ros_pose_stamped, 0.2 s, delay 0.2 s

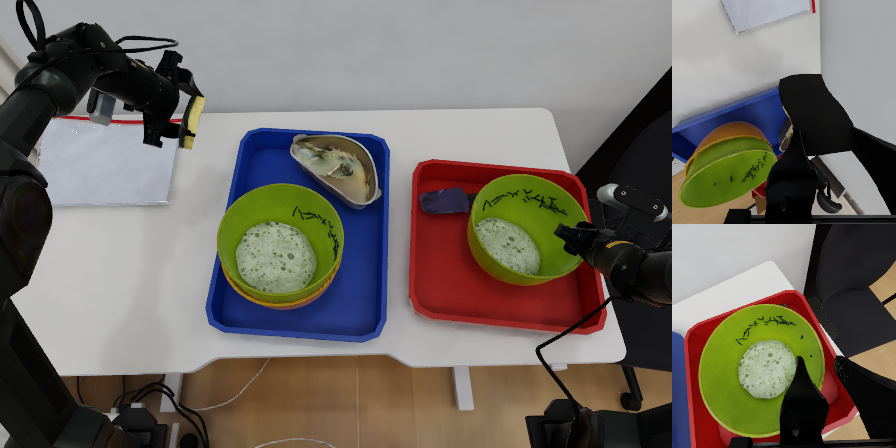R 311 -414 180, 58 -24 -78, -46 -88 -7, 41. L 503 252 279, 36 -28 -89, 87 -23 43, 55. Camera 7 17 849, 45 -1 -89, -1 -100 0
right_pose: {position: {x: 0.3107, y: -0.4137, z: 0.1796}, orientation: {x: 0.913, y: -0.236, z: 0.330, w: 0.045}}
right_gripper: {position: 0.0411}
left_pose: {position: {x: 0.5027, y: 0.2525, z: 0.2787}, orientation: {x: 0.782, y: 0.577, z: 0.062, w: 0.227}}
left_gripper: {position: 0.0551}

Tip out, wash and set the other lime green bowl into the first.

right_pose: {position: {x: 0.3503, y: -0.2854, z: 0.2008}, orientation: {x: 0.962, y: 0.005, z: 0.273, w: -0.016}}
right_gripper: {position: 0.0465}
left_pose: {position: {x: 0.5026, y: 0.2526, z: 0.2787}, orientation: {x: 0.782, y: 0.577, z: 0.062, w: 0.227}}
left_gripper: {position: 0.0179}
